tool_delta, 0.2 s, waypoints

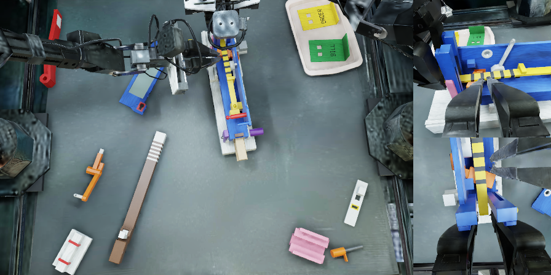R 26 767 440, 2 97 -23, -100 -1 -9, 12. L 15 766 374, 95 26 17, 16 8 -98, 0. Camera 874, -1 97 24, 100 1 0

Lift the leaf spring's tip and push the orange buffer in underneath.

R497500500500499501488 L489502496500497499500
